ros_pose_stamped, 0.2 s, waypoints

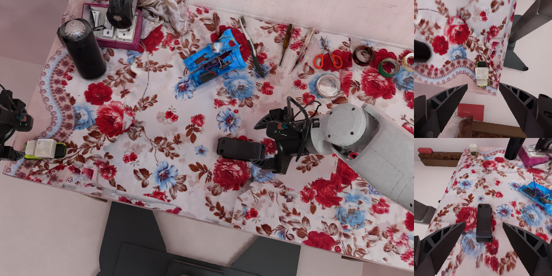R 409 -85 92, -5 64 -77, 100 7 -1, 75. L 293 432 135, 0 -7 -100, -98 -18 1, 75. Camera 160 -19 997, 25 6 -97, 22 -97 0
right_pose: {position: {x: 0.4095, y: -0.0850, z: 0.0921}, orientation: {x: -0.643, y: -0.686, z: -0.232, w: 0.252}}
right_gripper: {position: 0.0752}
left_pose: {position: {x: 0.2935, y: 0.4318, z: 0.1352}, orientation: {x: 0.769, y: -0.638, z: 0.024, w: 0.028}}
left_gripper: {position: 0.0745}

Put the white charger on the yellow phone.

right_pose: {position: {x: 0.4094, y: -0.0849, z: 0.0921}, orientation: {x: -0.639, y: -0.689, z: -0.229, w: 0.253}}
right_gripper: {position: 0.0763}
left_pose: {position: {x: 0.2950, y: 0.4317, z: 0.1393}, orientation: {x: 0.770, y: -0.637, z: 0.028, w: 0.024}}
left_gripper: {position: 0.0748}
